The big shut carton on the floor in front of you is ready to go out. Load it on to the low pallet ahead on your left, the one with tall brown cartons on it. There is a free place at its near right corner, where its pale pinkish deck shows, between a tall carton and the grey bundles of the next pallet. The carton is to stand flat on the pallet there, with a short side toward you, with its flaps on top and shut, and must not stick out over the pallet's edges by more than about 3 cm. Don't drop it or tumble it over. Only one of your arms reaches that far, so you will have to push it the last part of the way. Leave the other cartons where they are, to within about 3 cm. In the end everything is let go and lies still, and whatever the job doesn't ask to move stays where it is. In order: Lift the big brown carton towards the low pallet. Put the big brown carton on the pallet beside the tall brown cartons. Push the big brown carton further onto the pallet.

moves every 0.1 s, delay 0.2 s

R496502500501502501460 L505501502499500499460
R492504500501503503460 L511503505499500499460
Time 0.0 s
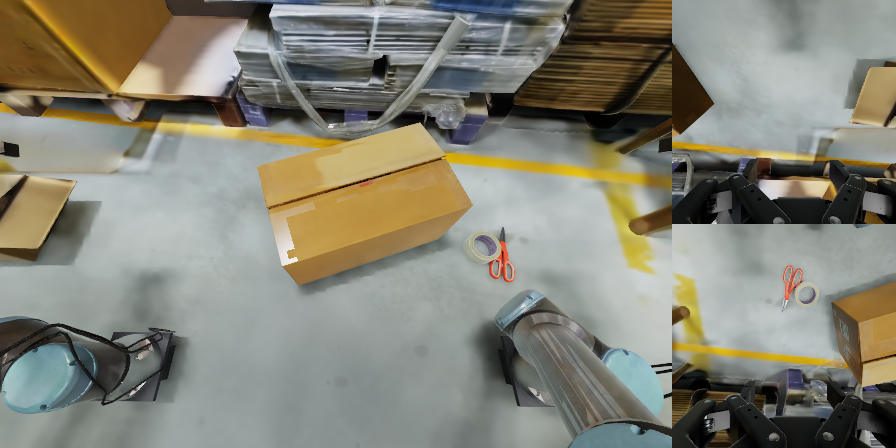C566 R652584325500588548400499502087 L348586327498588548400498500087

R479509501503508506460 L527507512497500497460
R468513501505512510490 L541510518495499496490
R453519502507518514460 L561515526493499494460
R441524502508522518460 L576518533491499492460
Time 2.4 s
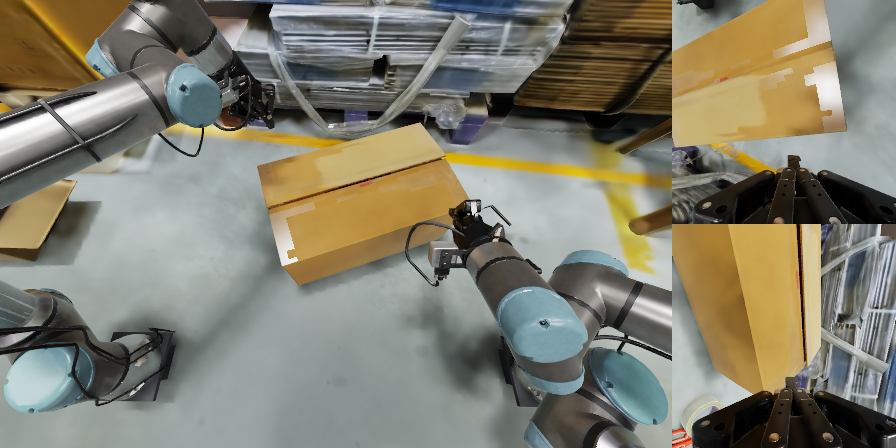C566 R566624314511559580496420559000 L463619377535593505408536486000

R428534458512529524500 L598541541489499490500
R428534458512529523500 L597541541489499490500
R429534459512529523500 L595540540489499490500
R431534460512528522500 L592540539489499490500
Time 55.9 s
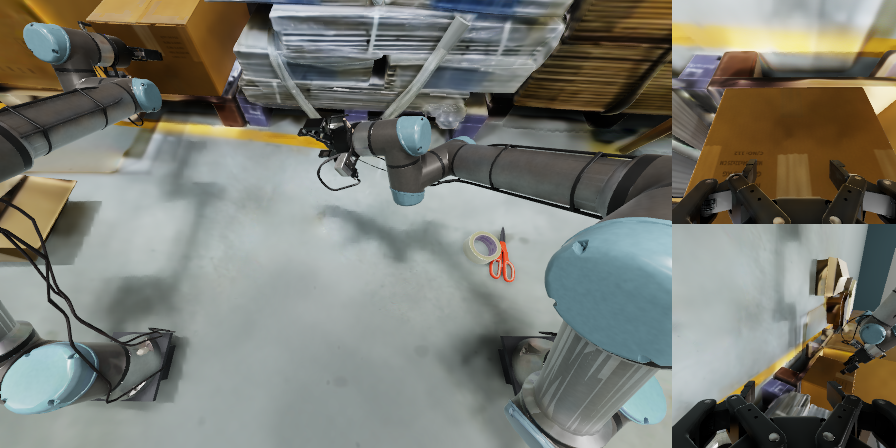C566 R481632373424550541447415505087 L347626459507558581400500509087

L500494462
L500496475
L500498485
L500499492
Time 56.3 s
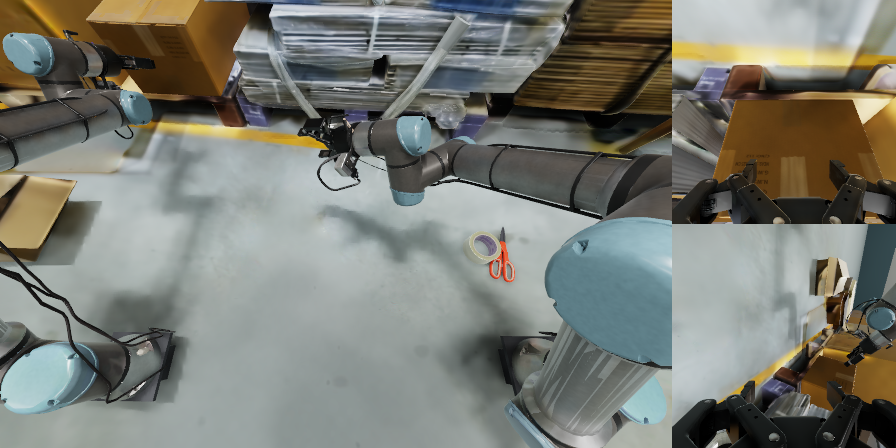C566 R481632373424550541447415505087 L347624447507558581400500509087

L500500496
hold
hold
hold
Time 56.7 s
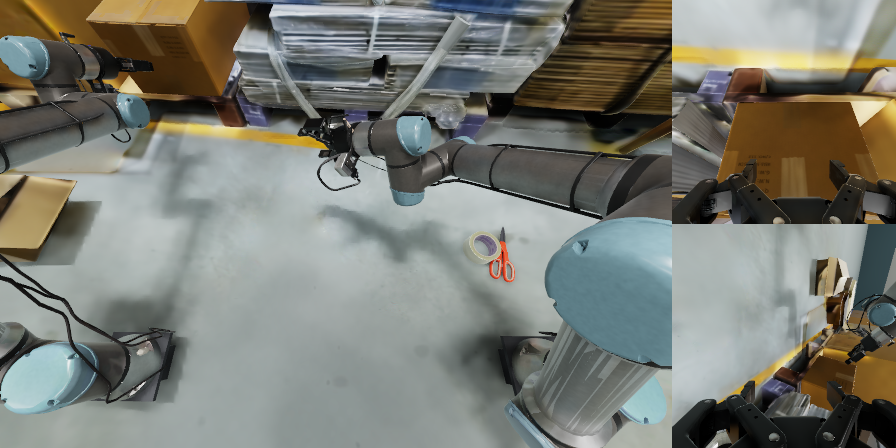C566 R481632373424550541447415505087 L347624445507558581400500509087

hold
hold
hold
hold
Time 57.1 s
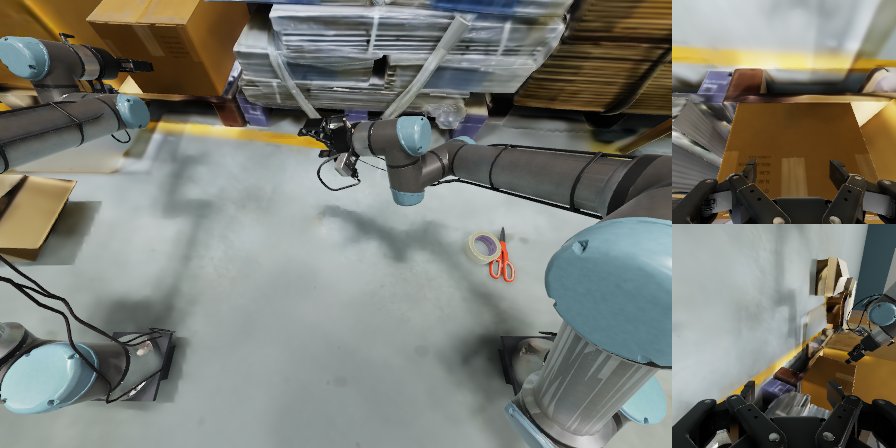C566 R481632373424550541447415505087 L347624445507558581400500509087

hold
hold
hold
hold
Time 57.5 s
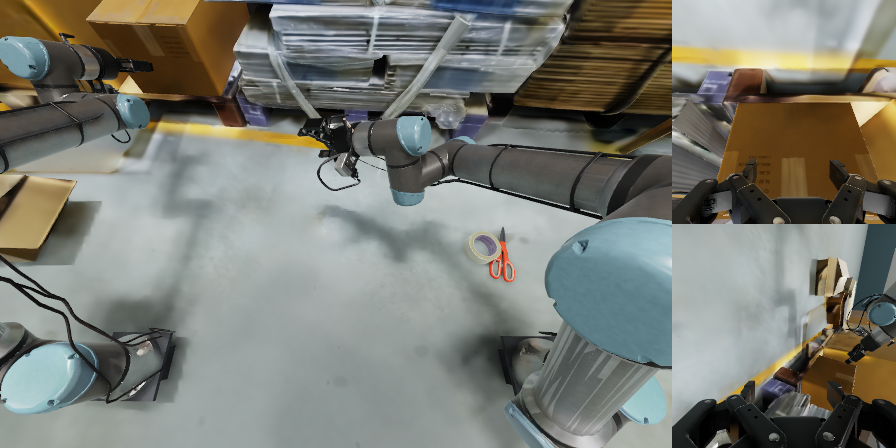C566 R481632373424550541447415505087 L347624445507558581400500509087

hold
hold
hold
hold
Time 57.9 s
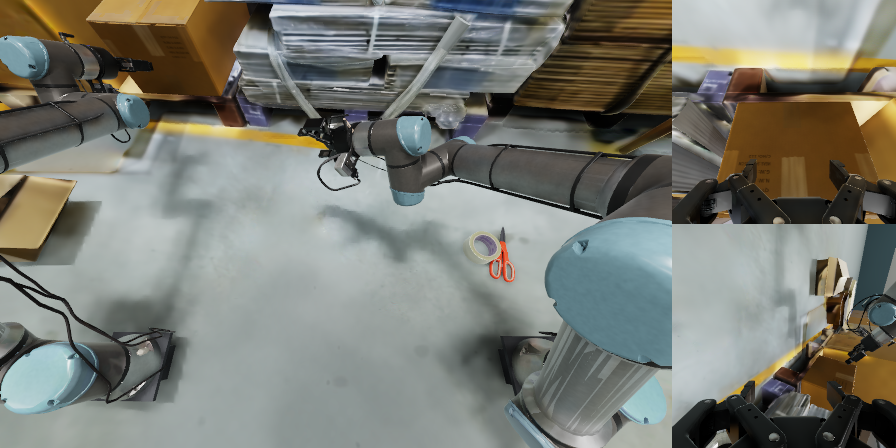C566 R481632373424550541447415505087 L347623445507558581400500509087

done
